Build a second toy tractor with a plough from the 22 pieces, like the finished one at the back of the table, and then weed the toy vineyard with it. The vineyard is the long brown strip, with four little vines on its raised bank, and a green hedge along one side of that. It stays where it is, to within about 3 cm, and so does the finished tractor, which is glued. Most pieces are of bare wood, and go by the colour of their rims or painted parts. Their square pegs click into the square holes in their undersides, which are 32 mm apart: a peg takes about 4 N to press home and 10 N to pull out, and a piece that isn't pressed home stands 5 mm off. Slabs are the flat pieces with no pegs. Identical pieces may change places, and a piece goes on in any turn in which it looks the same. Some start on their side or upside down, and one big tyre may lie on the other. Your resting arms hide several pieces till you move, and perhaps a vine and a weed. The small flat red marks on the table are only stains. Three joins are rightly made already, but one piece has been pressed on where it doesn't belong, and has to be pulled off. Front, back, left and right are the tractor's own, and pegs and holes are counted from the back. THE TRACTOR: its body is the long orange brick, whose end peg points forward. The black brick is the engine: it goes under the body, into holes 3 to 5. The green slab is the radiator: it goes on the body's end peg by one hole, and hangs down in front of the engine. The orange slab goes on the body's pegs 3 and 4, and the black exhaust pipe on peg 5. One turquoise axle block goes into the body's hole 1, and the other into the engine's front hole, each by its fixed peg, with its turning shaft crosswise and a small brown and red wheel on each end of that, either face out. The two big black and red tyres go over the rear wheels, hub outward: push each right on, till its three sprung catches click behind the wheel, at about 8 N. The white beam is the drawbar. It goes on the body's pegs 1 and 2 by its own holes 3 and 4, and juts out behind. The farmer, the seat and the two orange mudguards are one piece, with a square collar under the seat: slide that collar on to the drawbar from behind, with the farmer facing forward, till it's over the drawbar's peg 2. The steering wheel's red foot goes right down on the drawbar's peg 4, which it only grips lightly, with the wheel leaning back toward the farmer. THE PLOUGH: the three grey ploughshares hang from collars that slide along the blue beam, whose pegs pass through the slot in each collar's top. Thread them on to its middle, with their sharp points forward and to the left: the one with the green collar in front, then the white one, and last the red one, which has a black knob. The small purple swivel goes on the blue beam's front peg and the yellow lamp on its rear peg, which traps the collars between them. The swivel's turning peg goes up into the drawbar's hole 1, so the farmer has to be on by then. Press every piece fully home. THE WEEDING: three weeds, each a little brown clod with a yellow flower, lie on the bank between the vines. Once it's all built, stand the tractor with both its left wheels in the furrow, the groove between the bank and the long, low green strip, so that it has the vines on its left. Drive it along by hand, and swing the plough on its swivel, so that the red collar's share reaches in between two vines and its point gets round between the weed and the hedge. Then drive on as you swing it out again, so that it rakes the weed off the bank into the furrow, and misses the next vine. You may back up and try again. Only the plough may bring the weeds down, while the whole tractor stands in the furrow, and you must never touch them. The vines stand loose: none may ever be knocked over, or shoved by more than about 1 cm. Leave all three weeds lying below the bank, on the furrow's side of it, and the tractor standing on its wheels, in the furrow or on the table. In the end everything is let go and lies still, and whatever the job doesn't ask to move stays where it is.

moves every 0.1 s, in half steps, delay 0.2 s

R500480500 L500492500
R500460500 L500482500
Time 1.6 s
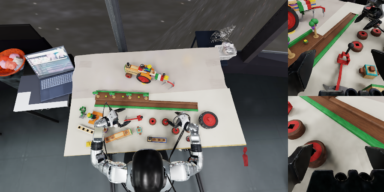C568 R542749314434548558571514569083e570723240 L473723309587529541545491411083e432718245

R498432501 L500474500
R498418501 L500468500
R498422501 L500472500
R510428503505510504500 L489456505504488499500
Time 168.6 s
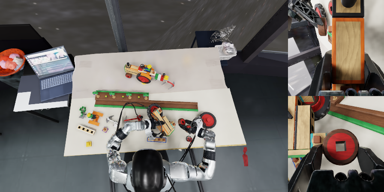C568 R556736301427541554568540562051e579713232 L527731296584553515447585501031e452720265

hold
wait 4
R488494494502498513490
R477488489504496526490
R471484487505494534490
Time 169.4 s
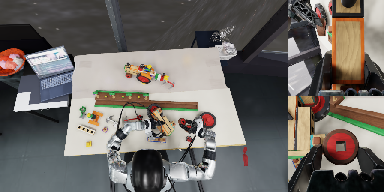C568 R556735301426540554567540562051e579713232 L527731296584553515447585501031e452720265

R472486486502494530490
R479490488501494522490
R483494490501496519490
R484496492500496517490
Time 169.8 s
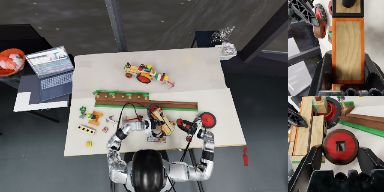C568 R552732300419525553558549566051e577716231 L527731296584553515447585501031e452720265

R483496490501496519490
R481494491500496517490
R485498493499496513490
R488504494497498507490
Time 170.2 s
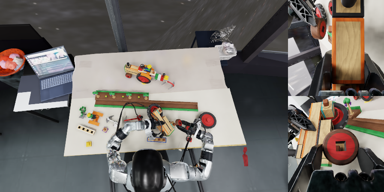C568 R549731298416516551551553568051e576718231 L527731296584553515447585501031e452720265

R489508495
R490510497
R490510497
R492508496
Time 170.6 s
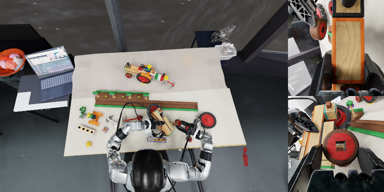C568 R548730298415512551549555568051e575719231 L527731296584553515447585501031e452720265

R495508496
R495508496
R495508496
R495508496
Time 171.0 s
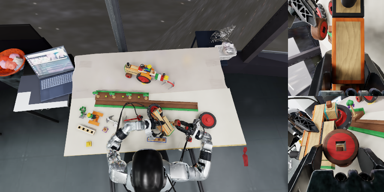C568 R548731298415512551548555568051e575719231 L527731296584553515447585501031e452720265

R496506498
R498504497
hold
hold
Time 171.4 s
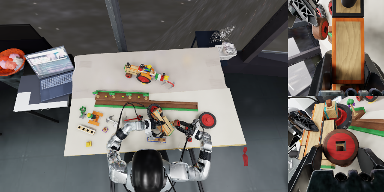C568 R547731298415512551548556568051e575719231 L527731296584553515447585501031e452720265

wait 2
R498504501
R496510501500496500490
R496512501
R497510502
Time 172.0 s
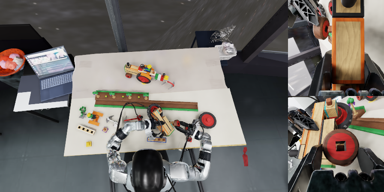C568 R547732297414512550548556568051e574719230 L527731296584553515447585501031e452720265

R494504502
R494500502
R491496501
R488490501
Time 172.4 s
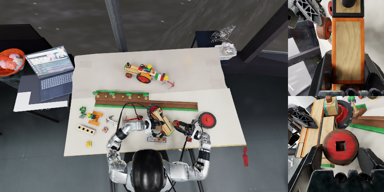C568 R546733298414512549547556568051e574720231 L527731296583553515446584501031e452720265

R490490500500500497490
R492490499500500493490 L503498498
R494492499503498483490
R493494497502498476490
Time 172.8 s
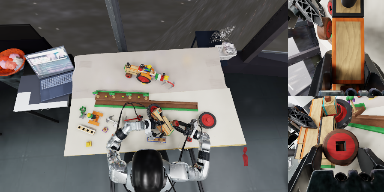C568 R545734298415516550550555567051e574719230 L527731297583553515446584501031e452720265

R493496497503498470490
R492498499502498469490
R494500499502498476490
R497500500501498482490
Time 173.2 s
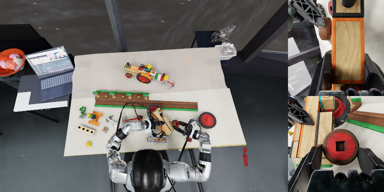C568 R545734298419529550558546567051e576717229 L527731296584553515446584501031e452720265

R499500498503500490490
hold
hold
hold
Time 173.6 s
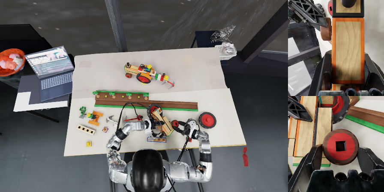C568 R545734298422537550562539568051e577716229 L527732296583553515446584501031e452720265

hold
R496506498497498500490 L506486498501500494490
R495514496493496500490 L514476495502502489490
R493518493491496501490 L520466493501504484490
R493520490490498500490 L523456491503506480490
R495518489491498501490 L523452491504506478490
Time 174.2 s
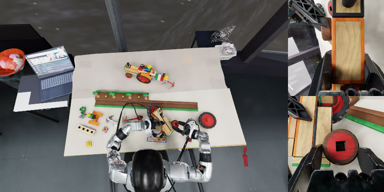C568 R544735298422538550562539568051e577716229 L528731296583553515446584500031e452721265

R495518489490498500490 L526448491504508475490
R495518489490498500490 L526450491505508476490
R495518489488500501490 L526450491504508478490
R496518491491500501490 L526450491504506478490
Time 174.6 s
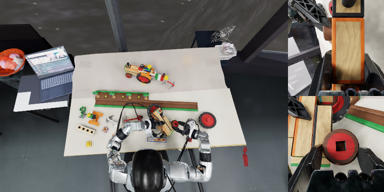C568 R544735298422538550562539568051e577716229 L528731296584553515447585500031e452721265

R496518491491500501490 L526450491504506478490
R495512494494498502490 L519462491503506483490
R496510495 L513472493502504489490
R496506495496498501490 L509480496501504492490
R498504497498500501490 L506486495501502494490
R498504497 L505488496
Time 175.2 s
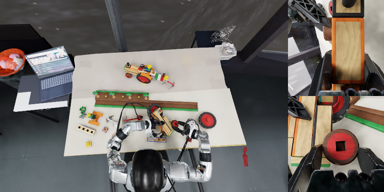C568 R544735298422538549562540568051e577716229 L528731296584553515447585500031e452721265

R499502498 L503492498502502496490
R499500498 L502496499502502499490
R500498500500500500490 L497500500501500502490
R500496503 L496506501501500504490
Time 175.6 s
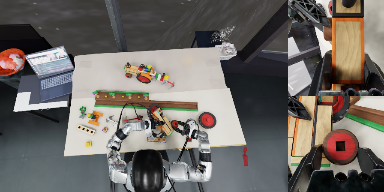C568 R544735298422538549562540568051e577716229 L527731296584553515447585500031e452721265

R500494503 L494506502
R500496503 L494506502
R500496503 L495506504
R500496503 L495506504
